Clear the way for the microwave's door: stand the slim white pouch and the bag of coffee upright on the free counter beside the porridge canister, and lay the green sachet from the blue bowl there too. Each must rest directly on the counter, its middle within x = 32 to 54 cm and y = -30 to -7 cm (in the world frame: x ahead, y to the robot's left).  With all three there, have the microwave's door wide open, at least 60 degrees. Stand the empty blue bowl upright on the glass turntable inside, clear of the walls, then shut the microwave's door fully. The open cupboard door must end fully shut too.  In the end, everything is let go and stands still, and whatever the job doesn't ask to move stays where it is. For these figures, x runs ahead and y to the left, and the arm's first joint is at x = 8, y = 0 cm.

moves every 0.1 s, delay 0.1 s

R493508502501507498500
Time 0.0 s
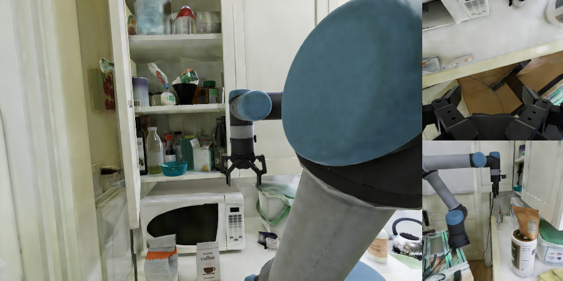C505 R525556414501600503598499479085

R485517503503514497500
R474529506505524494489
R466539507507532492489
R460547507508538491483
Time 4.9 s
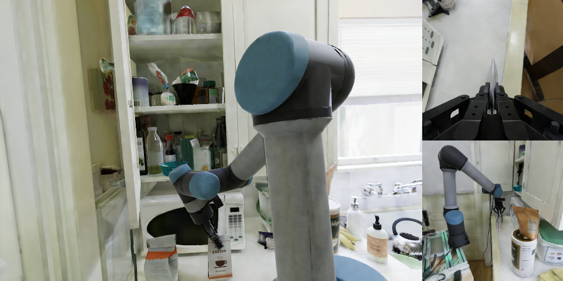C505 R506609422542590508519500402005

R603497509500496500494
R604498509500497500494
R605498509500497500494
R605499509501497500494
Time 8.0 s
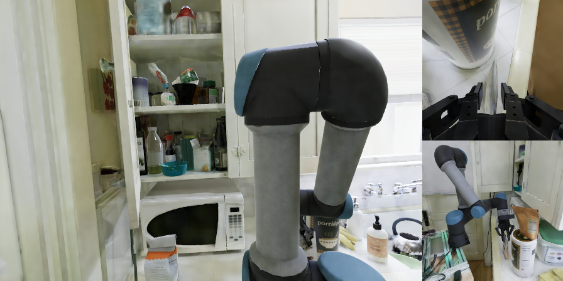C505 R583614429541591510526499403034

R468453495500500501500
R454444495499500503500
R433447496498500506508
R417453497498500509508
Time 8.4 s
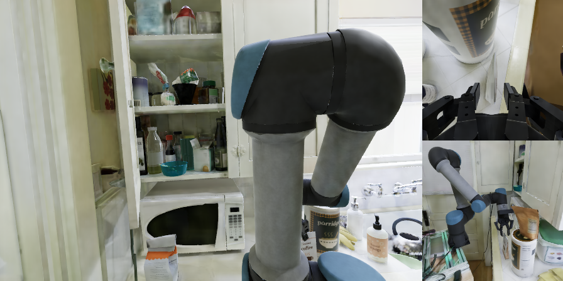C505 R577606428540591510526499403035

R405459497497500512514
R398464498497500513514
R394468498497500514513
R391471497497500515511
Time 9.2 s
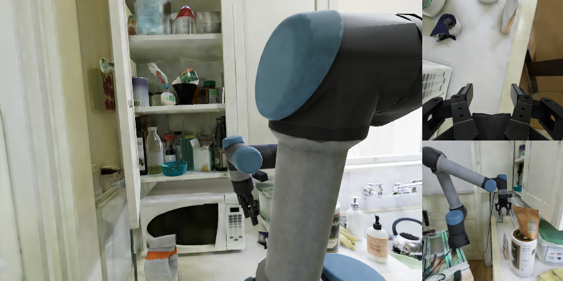C505 R527590428517598504526500403056

R387493494496500514500
R387497493496500514500
R387502492496500514500
R387505491496501514500
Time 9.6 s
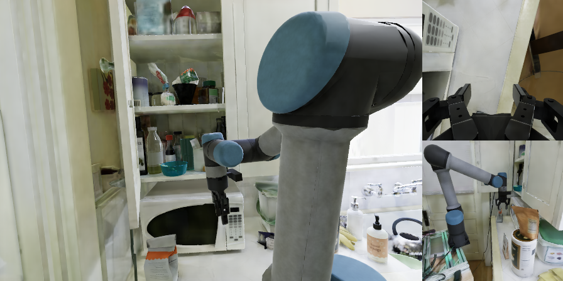C505 R500589428506600501526500403059

R388507491496501514500
R389508492496501514500
R398508492497500513500
R406508493497500512500
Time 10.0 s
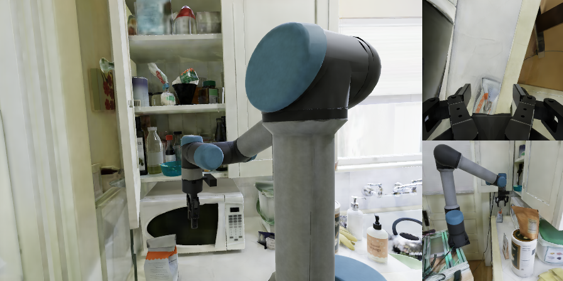C505 R474592426494600498525500403059

R424506494498500509500
R439504495498500507500
R459502497499500505500
R474500498499500503500
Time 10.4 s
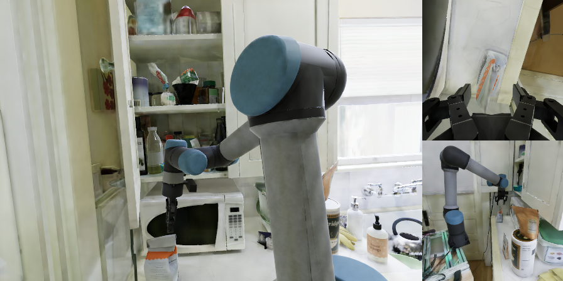C505 R456594425487599496525499403059

R485499499
R491498500
R495497500
R496497500
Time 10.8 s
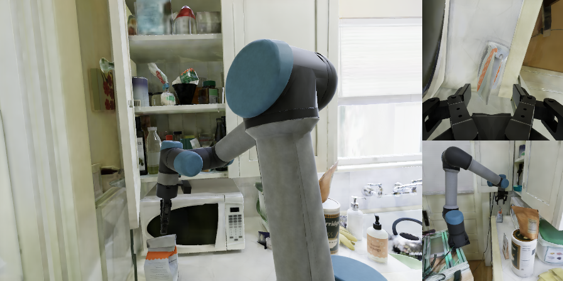C505 R453594425485599495525499403059

R497497500
R498498500
hold
hold
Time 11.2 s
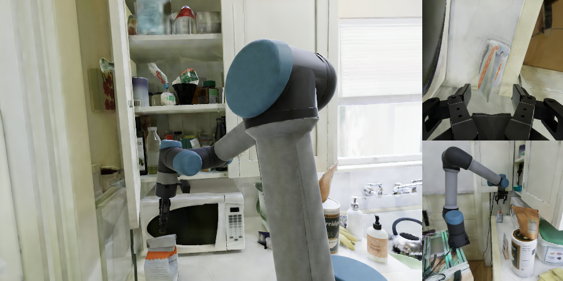C505 R452593425485599496525500403059

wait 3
R505515500500504500500
R508528500500508500500
R507542499500509500500
R505551499500508500500
R502550499500506500500
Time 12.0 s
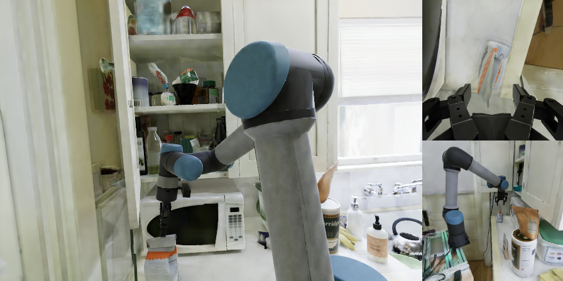C505 R453600425485599497520500402059

R500547499500504500500
R500534499
R500522499
R501512499500501499460
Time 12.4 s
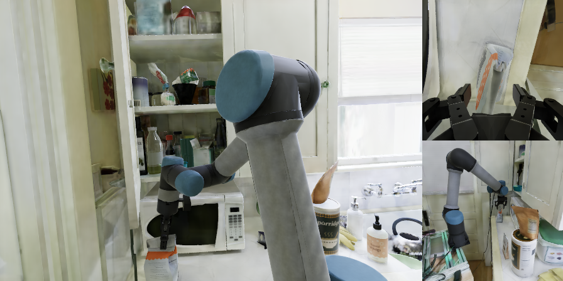C505 R453609425484599497517500401059

R501505499500500499460
R501502499500500499460
R501501499
R501501499500500500460
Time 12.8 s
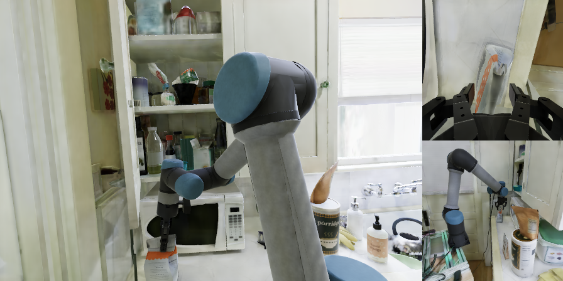C505 R453610425485599497517500401042

R501501499500500500464
R501501499500500500477
R501501499500500500481
R501501499500500500482
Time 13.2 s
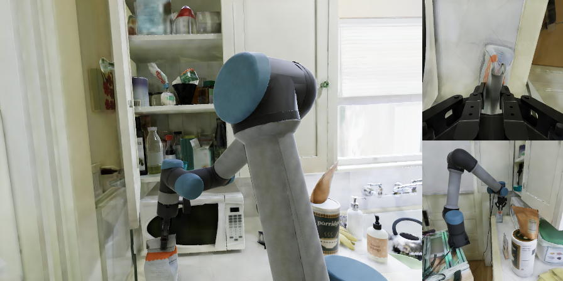C505 R453610425485599497517500401017

R501501499500500500483
R501500499500500500483
R512491500500497500490
R523482500500494500490
R538480501500480500490
R550480501500467500490
R552484502500454501490
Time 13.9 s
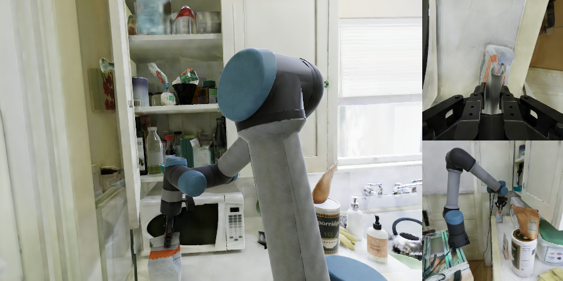C505 R459607425485599496526500403017

R551489502500445501490
R547492502500440501490
R544494502500437501490
R542495502500436501490
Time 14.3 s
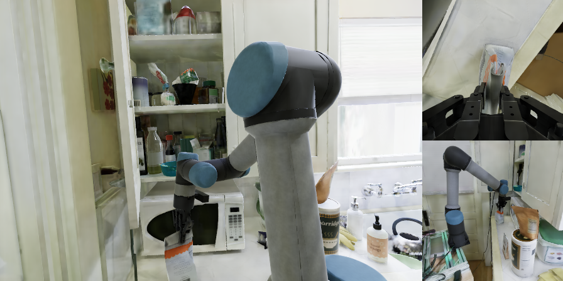C505 R471605425489599489567500425017

R542496503500435501490
R541496503500435501490
R541496504501435501490
R543496505501435502490
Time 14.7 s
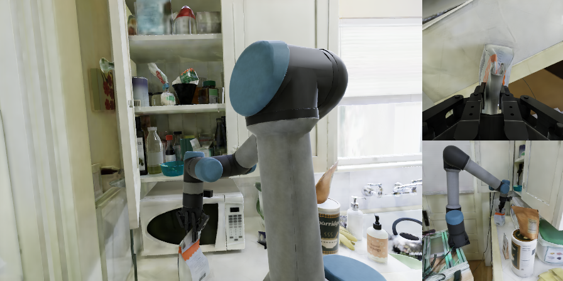C505 R481605425495599485596500471017

R545496506501435501490
R554496509500435501490
R561497512500436501490
R571497516500437500490
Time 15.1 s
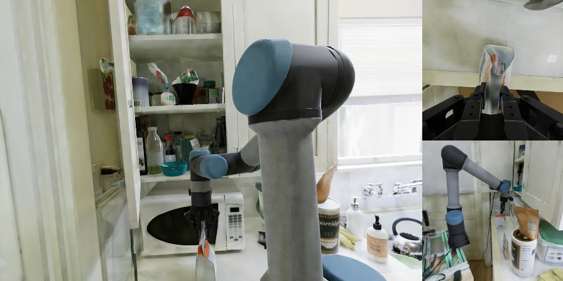C505 R490604426502599485598501518017

R578498520500438500490
R582498522500439500490
R584499524500440500490
R584499524500441500490
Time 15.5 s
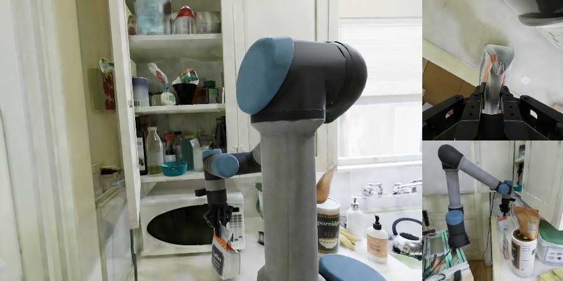C505 R508604430509599487576502565017

R583499525500441500490
R582499524500442500490
R582499524500443500490
R582499524500444500490
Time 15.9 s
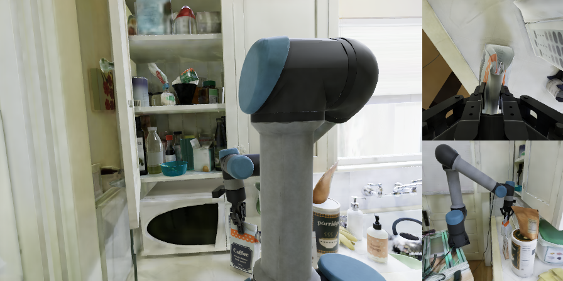C505 R530604437514599493530502595016

R582499524501446499490
R588501526501454499490
R594503528501462499490
R593505527501474499490
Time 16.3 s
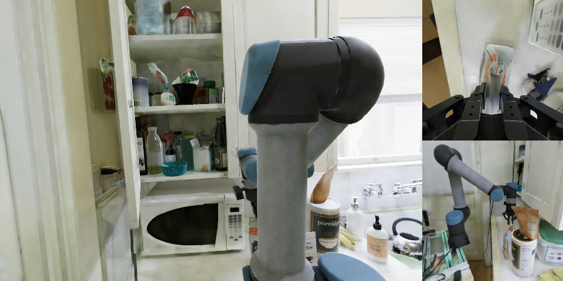C505 R550605442515599500487502599016

R589506526501484500490
R574506521500491500490
R560505516500496500490
R540503511
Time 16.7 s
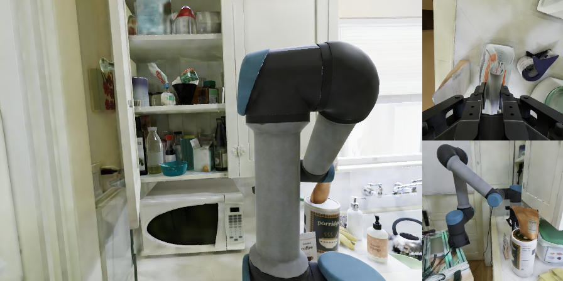C505 R570607448515599502474502597016

R525501508
R514500506
R508499504
R505498504
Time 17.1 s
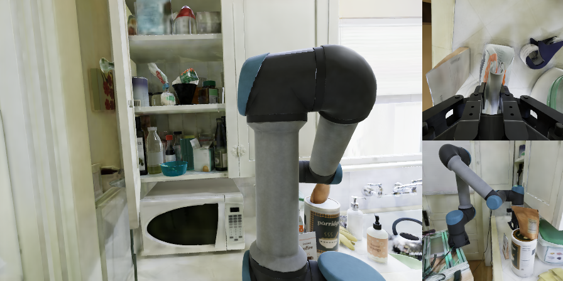C505 R576607449515599502474502596016

R503498503
R501498502
hold
hold
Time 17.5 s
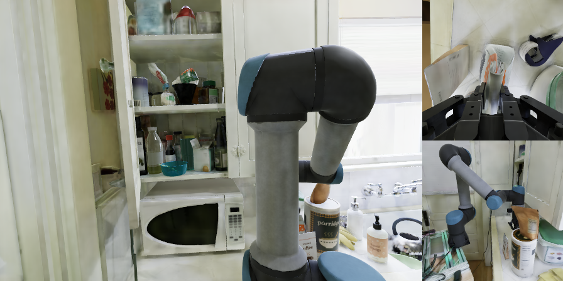C505 R577607449515599502474502596016

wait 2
R499506500
R499512500
R499512499
R499511498
R499508498
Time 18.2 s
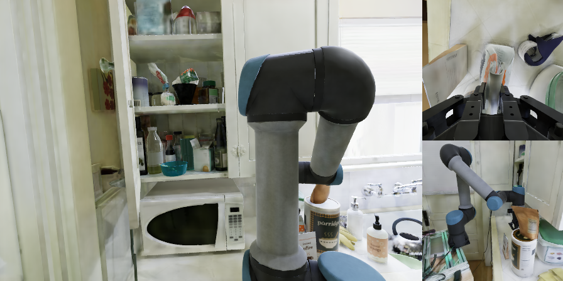C505 R577608450516599503474501597016

R499506498
R499504497499500500529
R498502497499500500529
R498500498500500500529
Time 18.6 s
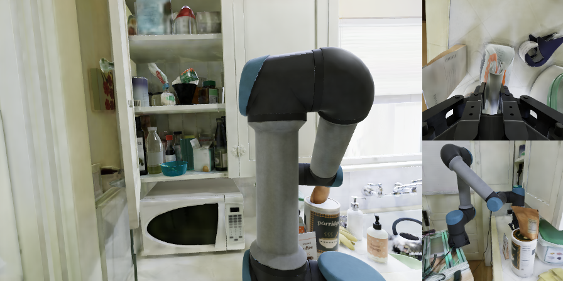C505 R577609450516599503474501596016

R499498498500500500529
R497481498500500500524
R494464498500500500510
R482454496504507504500
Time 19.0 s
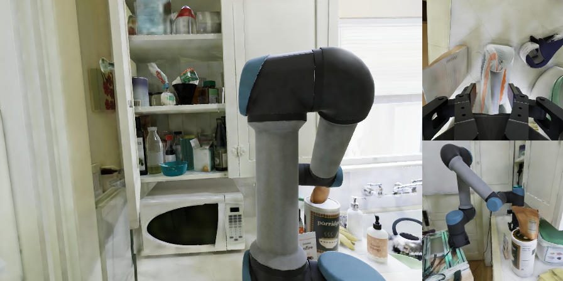C505 R576608449515599502474502596045

R470449495508514508500
R456462492515525515500
R445476490521534520500
R439489489525541524500
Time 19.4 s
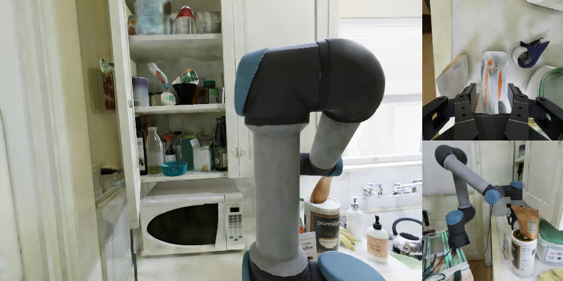C505 R569598448508599509488492599045

R436498488527545526500
R437503488527547527500
R437505488528548528500
R439506488528548528500
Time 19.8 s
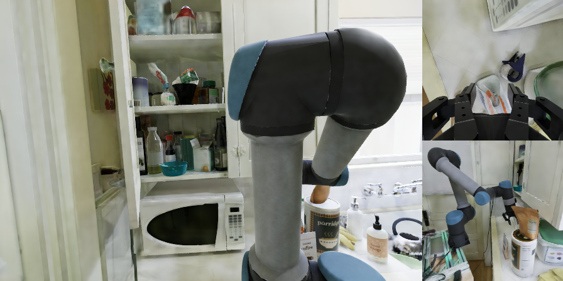C505 R553598446496595531529472591045

R440506488528547528500
R442505488527546528500
R444505487526544527500
R445505487526543527500
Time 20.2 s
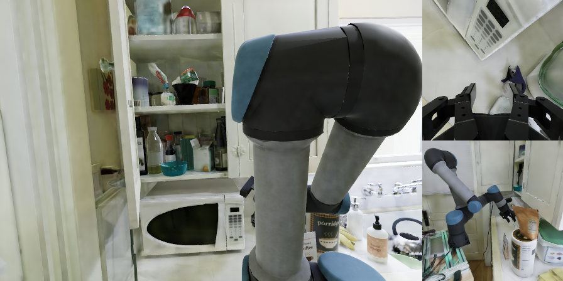C505 R539600444493583555568463564045

R446505486525542526500
R446505486525541525500
R445505486525541525500
R441508491525541525500
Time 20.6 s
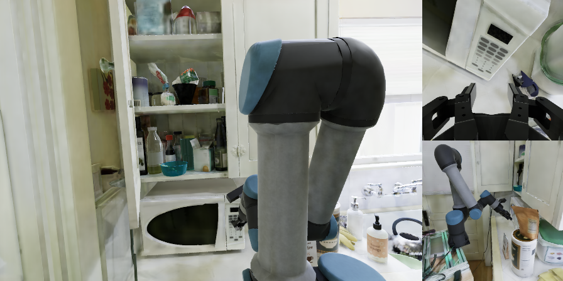C505 R528602442499571570589468533045

R436511496525541525500
R435514504523538523500
R435516510522535521500
R444515511518528517500
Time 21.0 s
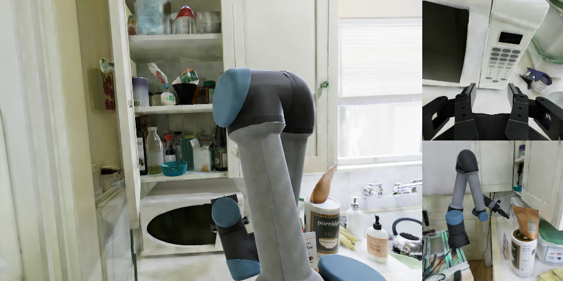C505 R512605441515556582599486491045

R453513511515522513500
R468508508510515509500
R480505506506509505500
R489502504503505503500
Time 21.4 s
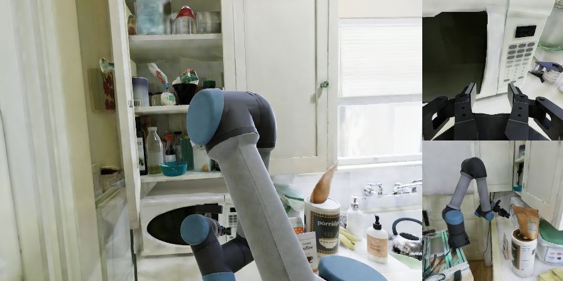C505 R502608444524548584596498473045

R494501503502502501500
R496500502
R498500502
R498499502
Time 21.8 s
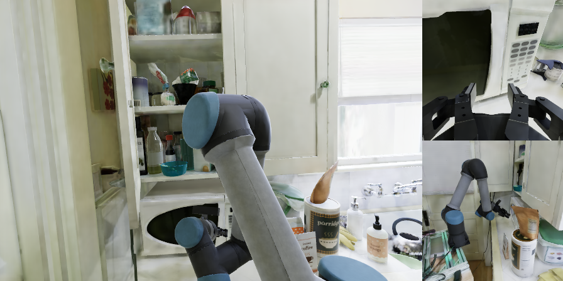C505 R500609444526547585596499471045

R499499501
hold
hold
hold
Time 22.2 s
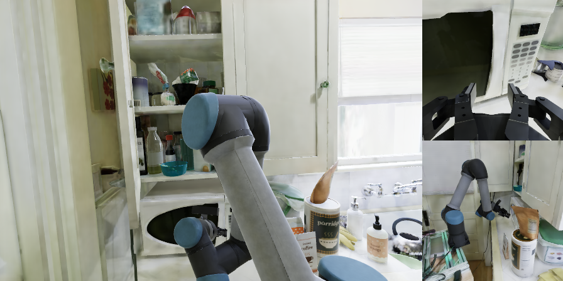C505 R500609445526547585596499471045

hold
R503504508
R505508515
R507513522
R508515527
R508516528
R508515528
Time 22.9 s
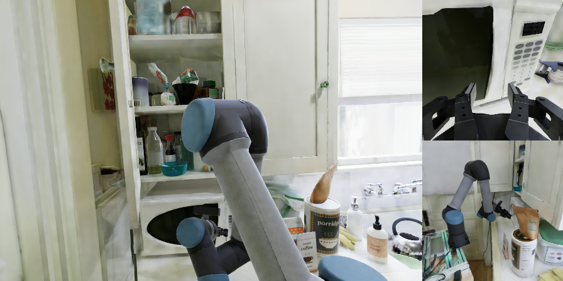C505 R501611449525547585596499472045

R507512521
R505508515
R503505509
R502503505
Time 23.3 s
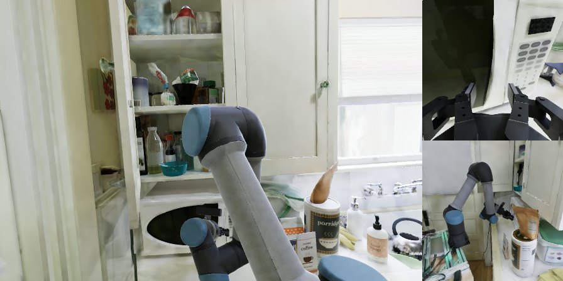C505 R503614454525547585596499472045

R502502502
R501501501
hold
R501500500500500500486
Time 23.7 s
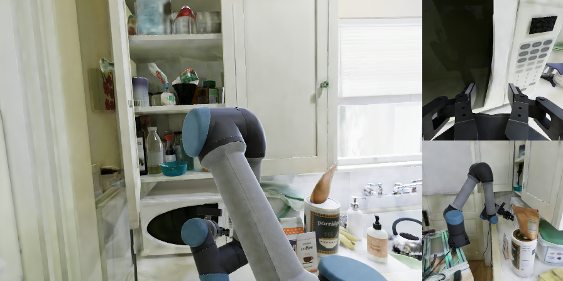C505 R503614455525547585596499472045

R500500500500500500486
R500500500500500500482
R500500500500500500482
R500500500500500500488
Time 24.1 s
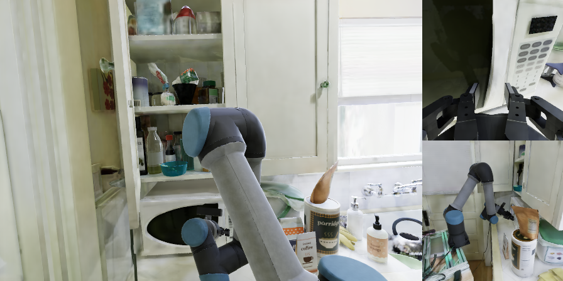C505 R503614455525547585596499472031

R500500500500500500492
R500500500500500500492
R500500501500500500493
R500500501500500500491
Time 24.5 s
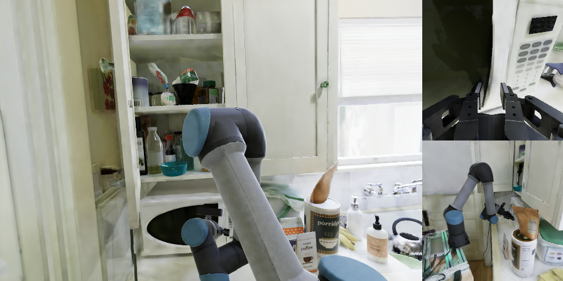C505 R503614455525547585596499472023

R500500501500500500493
R500501501500500500492
R500500498500500500492
R500500498500500500481
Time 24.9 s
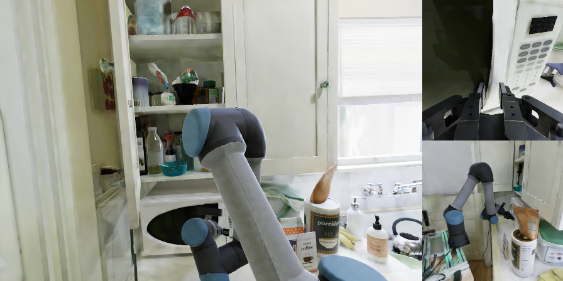C505 R503614455525547585596499472020

R500500498500500500481
R500500498500500500481
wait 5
R499500492500503500490
R498500484500506500490
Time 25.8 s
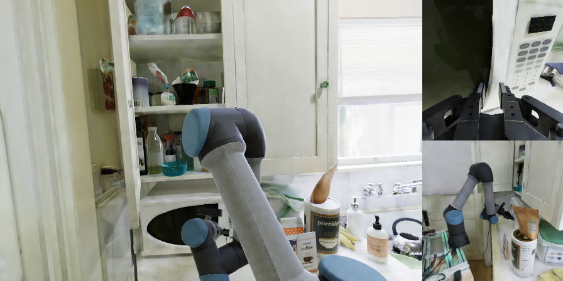C505 R503614454526546585596500471020

R497500475500509500490
R496500469500511500490
R494500465500512500490
R493500462500513500490
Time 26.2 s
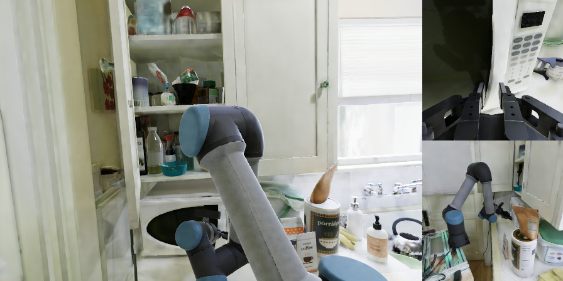C505 R502614449531546583594500465020

R491500461500514500490
R490500461500514500490
R489500462500514500490
R488500462499513500490
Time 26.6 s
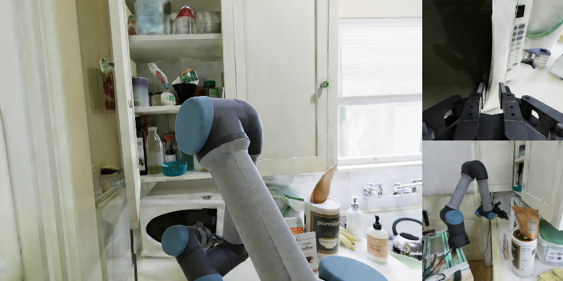C505 R500614439541546578588500453019

R487500464499513500490
R486500464499513499490
R486500467500512499490
R486500470500511499490
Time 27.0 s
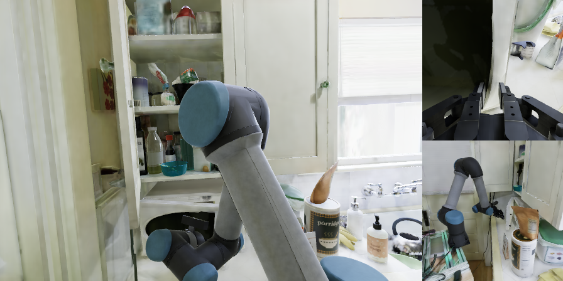C505 R497614430550547573583500444019

R488500475500509500490
R490500480500508500490
R493500487500505500490
R496500492499503500490
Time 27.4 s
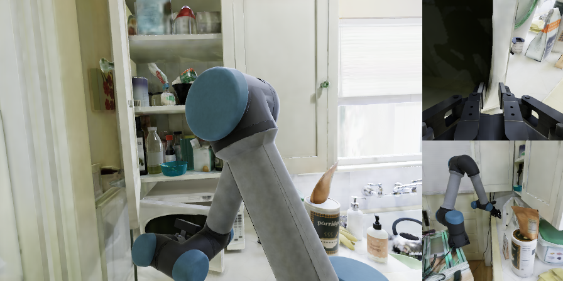C505 R494614425555546570579500438019

R498500496
hold
hold
hold
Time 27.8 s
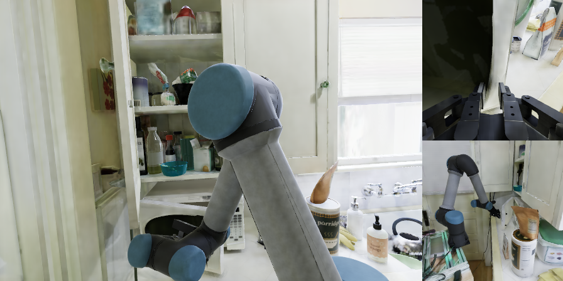C505 R494614423556546568577499437019

hold
hold
R499500499500500500519
R499500498500500500519
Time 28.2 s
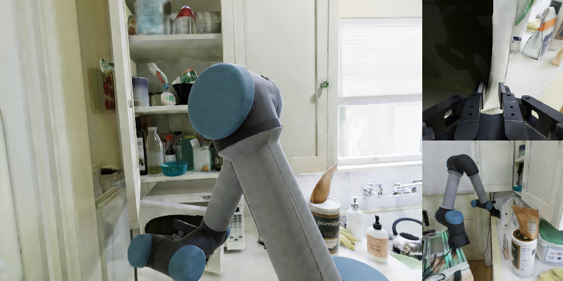C505 R494614423556546568577499437019

R499499498500500500519
R499499498500500500519
R499500485501494500517
R500502471502487500500
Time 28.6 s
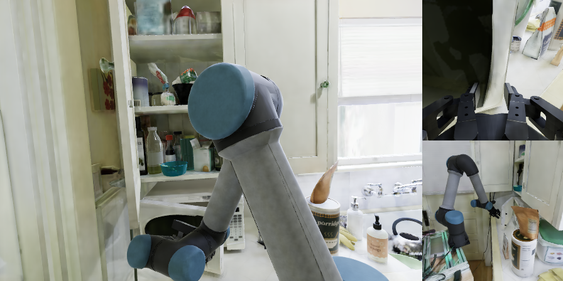C505 R493614423556546569578499437038

R511489465496480504494
R522475463489475508494
R535458467481472513486
R544445470474470517486
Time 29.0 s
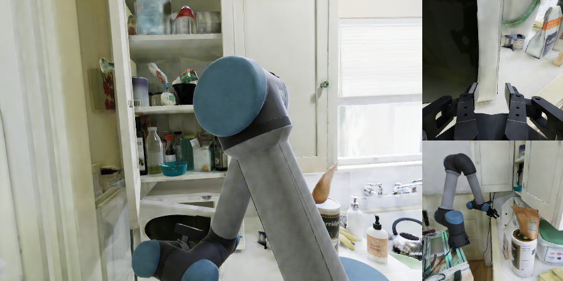C505 R497612414543552574587500450034

R547440476472470518484
R548439480472470519486
R547447502475474519484
R547454524478477519486
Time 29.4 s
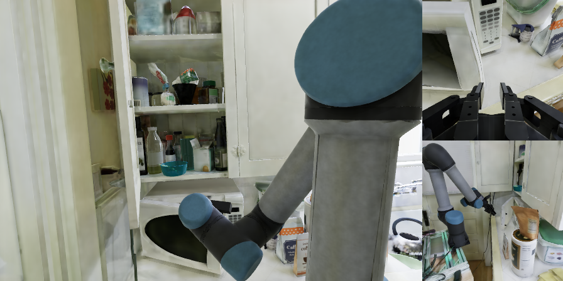C505 R508597409516574565596504472020

R544466552482483518485
R543475575486488517487
R529481589489492516487
R516484598491495516490
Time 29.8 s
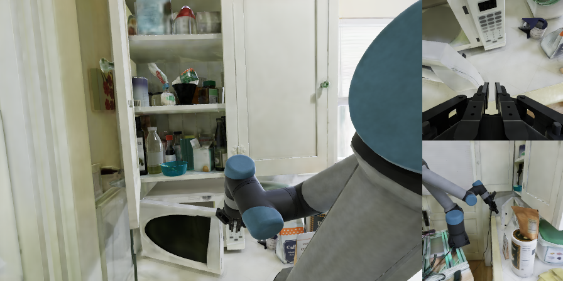C505 R519591421496585553597515483007

R489488589492497515493
R465492578493499514495
R446495555494501513500
R433496536495503513500
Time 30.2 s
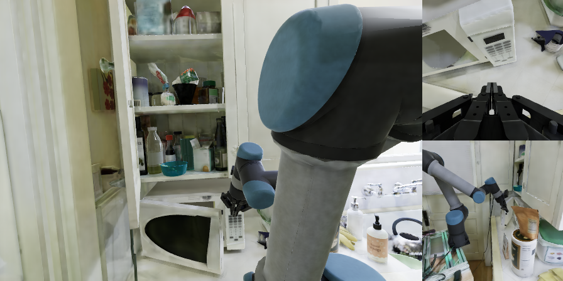C505 R516588441484587547595526484001

R438497506495505512500
R447497481495507512499
R457497459494510513499
R465497445493513513499
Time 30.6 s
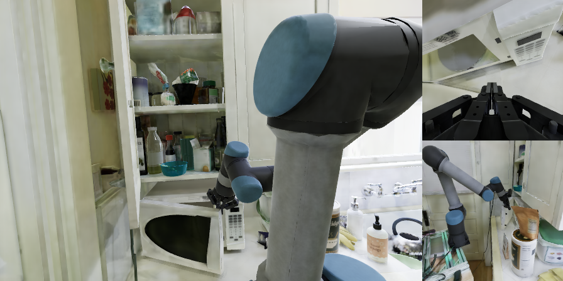C505 R501588442478587544591534478001

R464498431488520519499
R462498422484526524499
R455499417478532527499
R450499415474536529499
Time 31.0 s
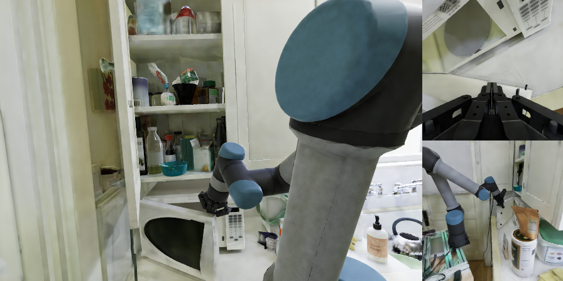C505 R492588426471587540579545459001

R444499418471537528499
R440499421469538527499
R437499429468536523499
R436499435468535521499
